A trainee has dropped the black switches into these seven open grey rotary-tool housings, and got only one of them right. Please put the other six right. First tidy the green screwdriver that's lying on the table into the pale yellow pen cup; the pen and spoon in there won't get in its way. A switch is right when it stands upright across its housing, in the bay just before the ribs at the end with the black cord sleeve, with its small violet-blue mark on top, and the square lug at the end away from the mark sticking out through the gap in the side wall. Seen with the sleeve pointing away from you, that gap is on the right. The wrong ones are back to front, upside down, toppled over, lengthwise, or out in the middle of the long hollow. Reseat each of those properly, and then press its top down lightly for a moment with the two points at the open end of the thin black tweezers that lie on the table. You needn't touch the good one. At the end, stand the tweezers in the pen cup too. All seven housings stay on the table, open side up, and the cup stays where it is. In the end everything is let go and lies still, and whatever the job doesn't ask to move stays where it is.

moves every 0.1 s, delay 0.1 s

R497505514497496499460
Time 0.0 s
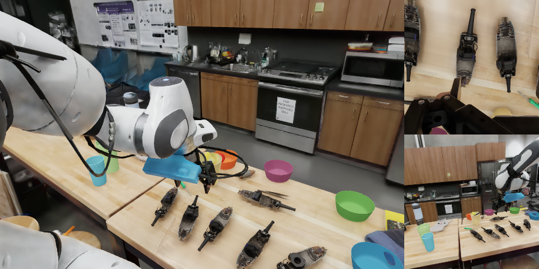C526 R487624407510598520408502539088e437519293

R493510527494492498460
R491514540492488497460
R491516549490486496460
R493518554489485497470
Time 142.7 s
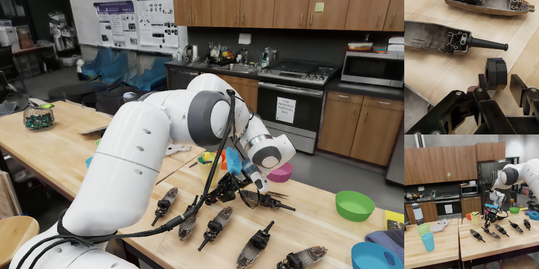C526 R500665450423564503503499600035e485553375

R511467496499499494500
R507466494498500486500
R498471493497500480500
R490478493496500475500
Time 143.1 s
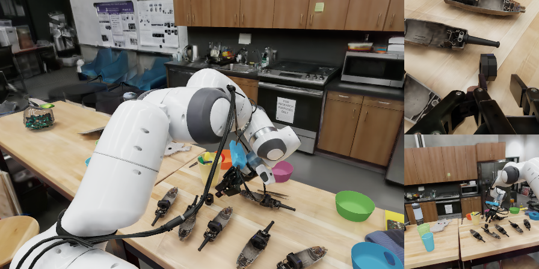C526 R505659452427568504502497600035e484550374

R483485490496501473500
R481489487496501472500
R482491484497502472500
R484492482498502473500
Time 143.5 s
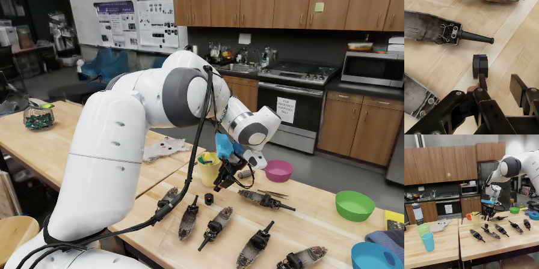C526 R503656454448585502501498600035e474541370

R486492481498502473500
R487492481499502473500
R487491482499502474500
R486491483500502474500
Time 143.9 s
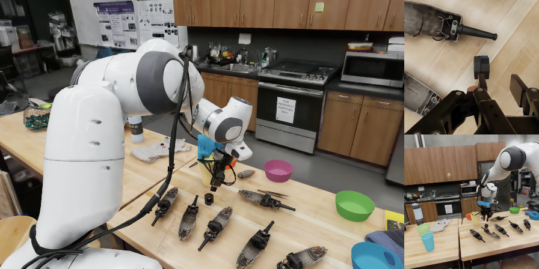C526 R501656454473596500501500600035e464533366

R486491484500502474500
R486492484500501474500
R486492485500501475500
R487492486501501475500
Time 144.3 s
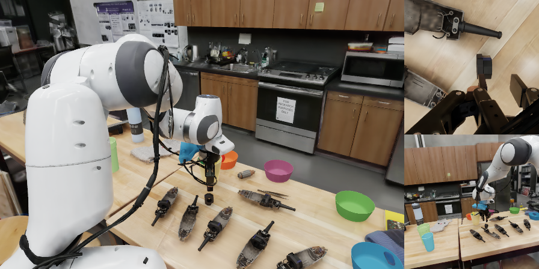C526 R498656453501600498501502600035e456529362

R488492487502501475500
R487493488502501475500
R487493489502501476500
R486493490502501476500
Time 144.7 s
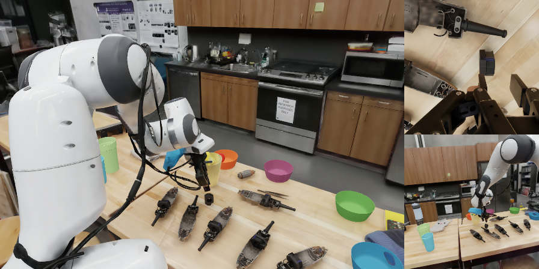C526 R496655452529596497501502600035e449527360

R487494491502501476500
R489495491501501476500
R492498491500501475500
R494500492500501474500
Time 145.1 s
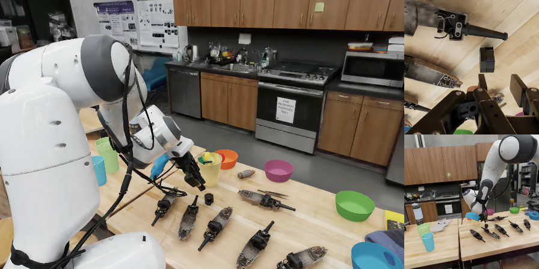C526 R492653452552585499501501600035e442527359

R498505493500501480500e479509509
R502507495500501487500e486509509
R506507497500501492500
R508505498500501494500
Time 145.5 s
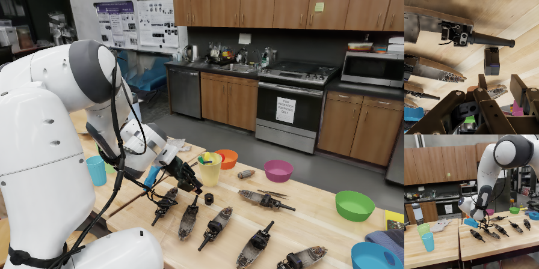C526 R491656450566575498502501600035e436530362

R507504499501500495500
R506504499501500495500
R505504499501500496500
R503502499501500497500
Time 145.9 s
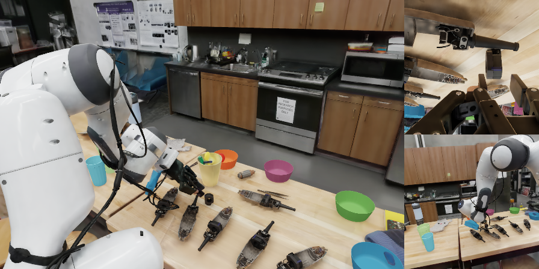C526 R492658450569572498502501600035e434532364

R502500500
R501498500
R501497500
R501497500
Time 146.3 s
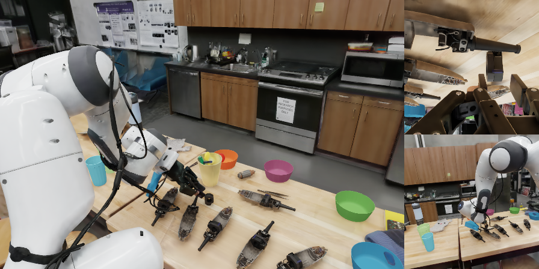C526 R493659450570571497503501600035e433533365

R501497499
R500497499
R500498498
R499498498
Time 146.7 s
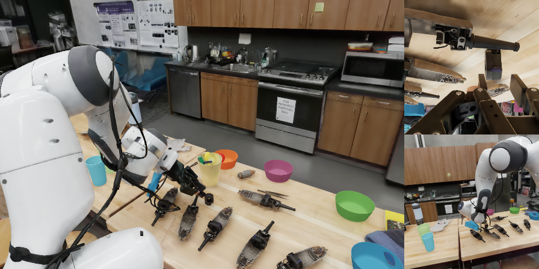C526 R493659450571571498502500600035e433533365

R498499498
R498499497
R498500497
R499500497
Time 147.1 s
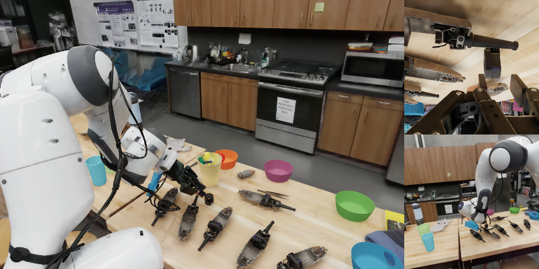C526 R493659450571570498502500600035e433533365

R499500497
R499500498
R499499498
hold
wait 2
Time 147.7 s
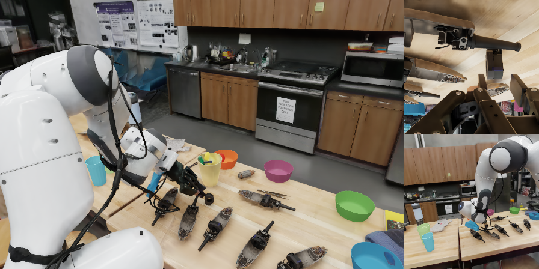C526 R493659450571570498502500600035e433533365

hold
hold
hold
hold
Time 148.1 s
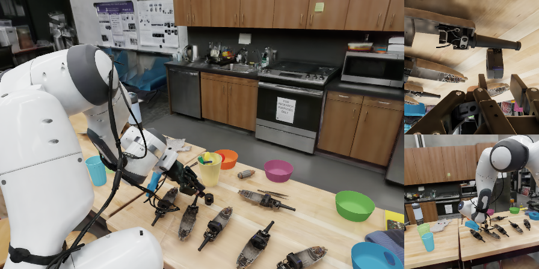C526 R493658449571571498502500600035e433532364

hold
R502506501499498500509
R503511501500497500509
R503514501500496500506
R505515502
R507515503
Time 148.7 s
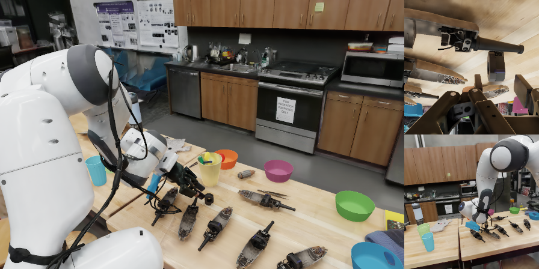C526 R493660449571571500500500600044e433532365

R508515504
R509515505
R510515505
R510514506
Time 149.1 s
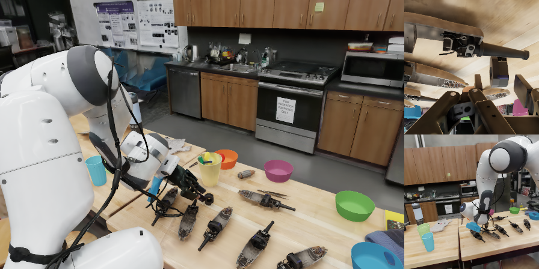C526 R494662448570571500499501600044e433533365

R508511506
R507509506
R505508507
R505507507
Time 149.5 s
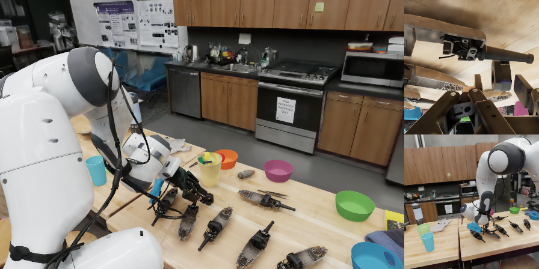C526 R495663448570571500499501600044e433534366

R505507507
R505506507
R504504506
R502502505
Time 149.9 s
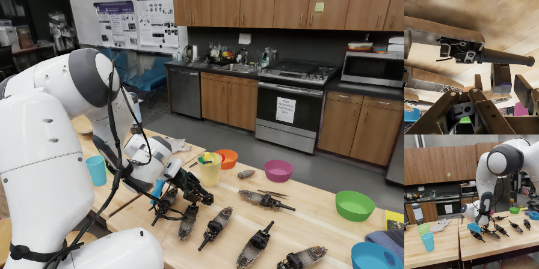C526 R496665449570571501499500600044e433535367

R500501504
R499500502
R498499500
R498499499
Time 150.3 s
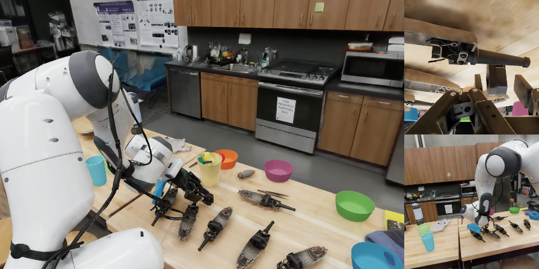C526 R497665450571570501498500600044e432536369

R498500498
R499499498
R499499498
R499499498
R499499498
R499499498
R500499498
R500499498
R500499498
R499499499
R499499499
R499498499500500500460
R499498498500500500460
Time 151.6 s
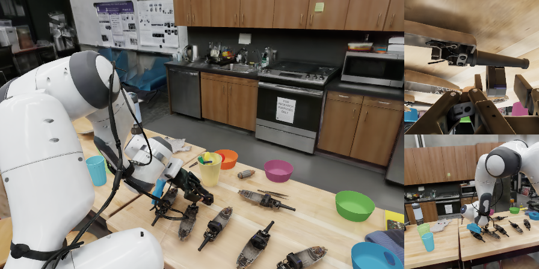C526 R496665450571571501498500600042e432536369

R500498498499500500461
R500499498499500500471
R500499498499500500479
R500500497499500500479
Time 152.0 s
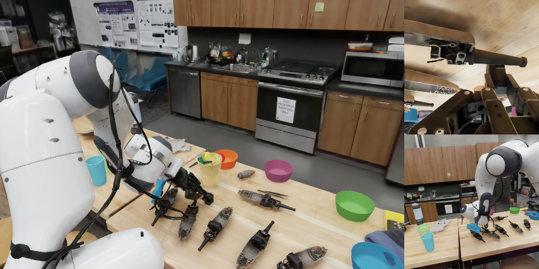C526 R496665450571571501498500600021e433536368

R500496497499500500479
R500493498
R500484499
R500477499
R496471494495497500490
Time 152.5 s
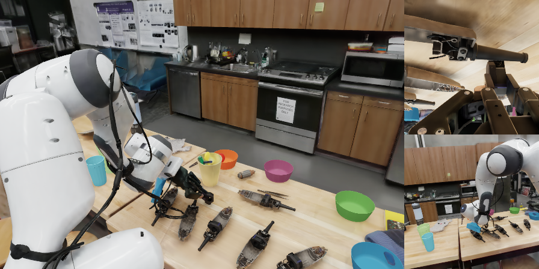C526 R496663450571571501499499600021e433535367

R492468489491494500490
R485473482486490500490
R480478477482488501490
R478484474480487502490
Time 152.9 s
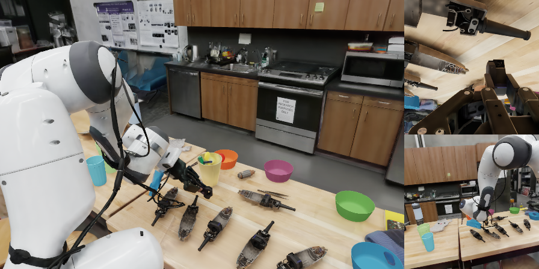C526 R495655448571570498495507600021e436530362

R479486473479487502490
R485491480469475503490
R490495487459463504490
R495499493451454505490
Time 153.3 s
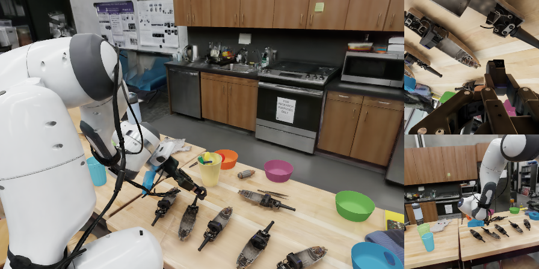C526 R489651441571570494476531592021e438526356

R499501496448450505490
R501501498446448505490
R502500498446447505490
R502500499446446505490
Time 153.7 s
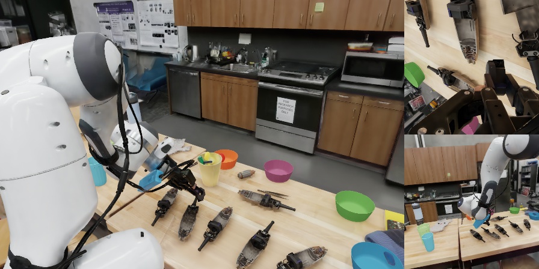C526 R488651440570571493438566543021e440525355

R502499500446445505490
R502499500446445505490
R502499500446445505490
R501500500446445505490
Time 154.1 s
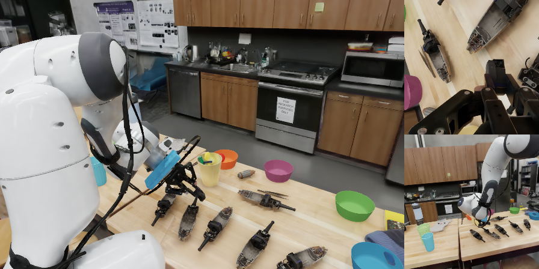C526 R488651440570571493431564466021e441525355

R501500500446445505490
R495504492455457504490
R489507485464469503490
R489507486478482502490
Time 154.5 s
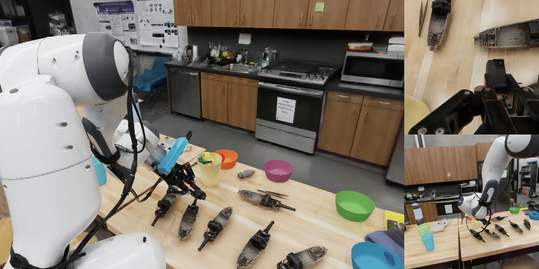C526 R488651439570571493460530413021e442525355

R487509484482488503490
R487509483484490503490
R487509482485492503490
R489508486489495503490
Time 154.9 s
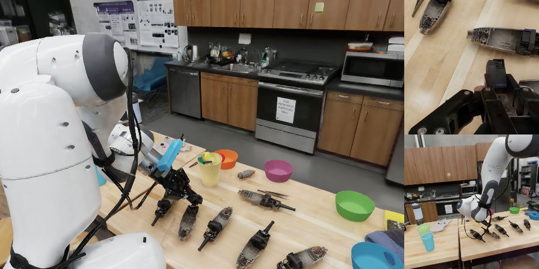C526 R484653435571570490474512404021e442525355

R492510489492497503490
R494511492494498503490
R495512493495499503490
R495514494495499502490
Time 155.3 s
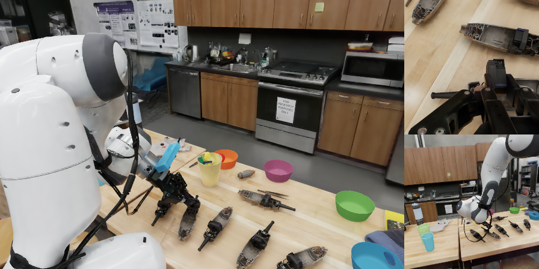C526 R483654432571570488478505402021e441525355

R495515496496499502490
R495517497496499502490
R495517498496500502490
R496516500497500502490
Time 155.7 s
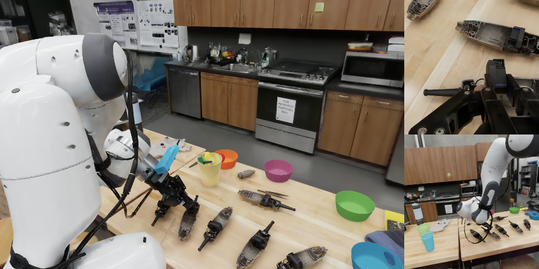C526 R482656430571570487480503402021e441525355

R497514501497500502490e499507511
R497513502498500502490
R498511502
R500510503
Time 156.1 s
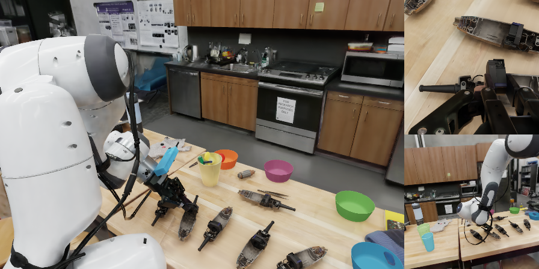C526 R481657429570570487480501402021e441525356

R500509503
R500509503
R499507504
R499505505
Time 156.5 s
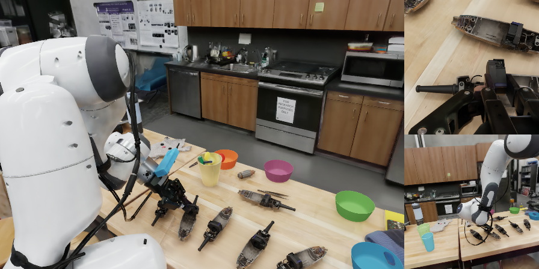C526 R481659429570570486480500402021e441526357

R499503505
R499501503
hold
hold
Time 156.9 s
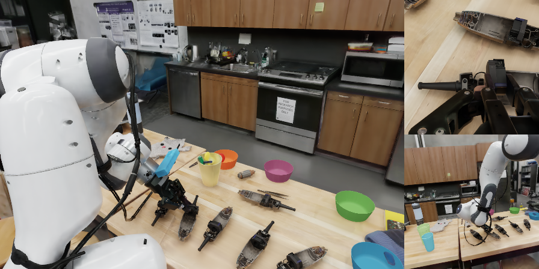C526 R481660430570570486480500402021e441527358

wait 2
R500503499
R499506498499500500490
R499508498
R499510498
R500510499
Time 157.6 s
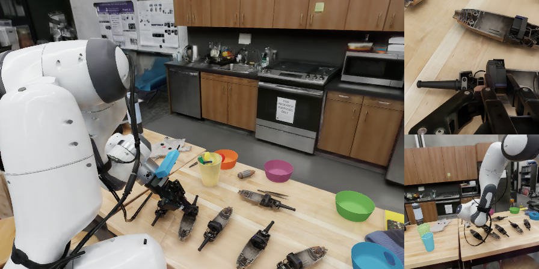C526 R481661430569571485480499402021e440527359

R500510500
R500509500
R500508501
R500506501
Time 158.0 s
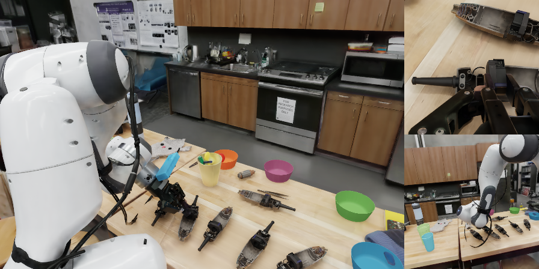C526 R481664430569571485481498402021e440528360

R500504501
R500502501
hold
hold
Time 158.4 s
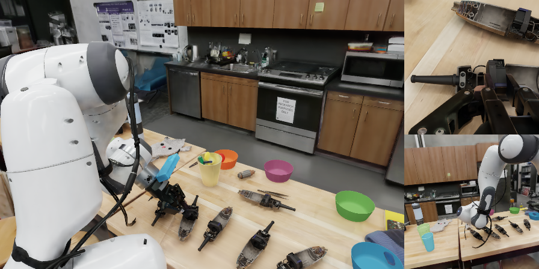C526 R481664430569571485481498402021e440529361

hold
hold
R500501500501501499514
R500501500501501499514
R500501500500500499514
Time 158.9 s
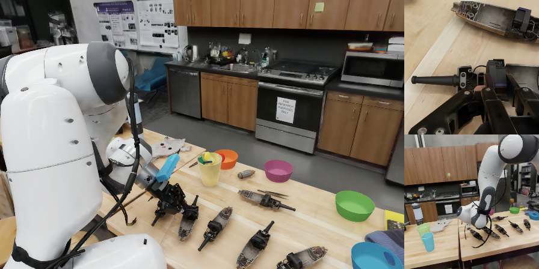C526 R481665430569571485480499402024e440529361

R500500500500500499506
R497495501
R494490502
R490480502
